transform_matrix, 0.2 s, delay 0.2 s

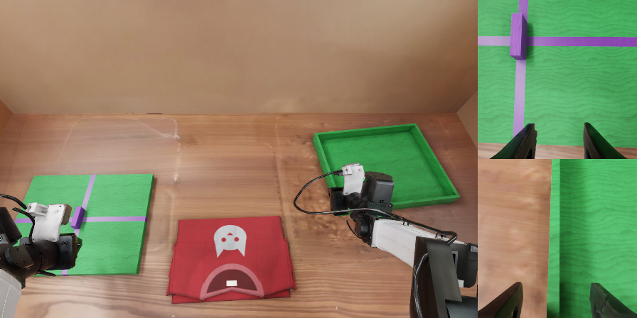R 438 -280 48, 73 9 -67, 12 -99 0, 45. L 263 386 132, 49 2 -87, 4 -100 0, 33. Camera 62 5 783, 55 0 -83, -1 -100 0
right matrix: 0.669 0.120 0.733 0.438 0.079 -0.993 0.091 -0.280 0.739 -0.003 -0.674 0.048; gripper: 0.045
left matrix: 0.874 0.038 0.485 0.263 0.032 -0.999 0.022 0.386 0.486 -0.004 -0.874 0.132; gripper: 0.033

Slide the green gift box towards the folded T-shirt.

right matrix: 0.683 0.124 0.719 0.429 0.082 -0.992 0.093 -0.278 0.725 -0.004 -0.688 0.034; gripper: 0.046
left matrix: 0.873 0.036 0.486 0.263 0.030 -0.999 0.021 0.386 0.486 -0.003 -0.874 0.133; gripper: 0.034
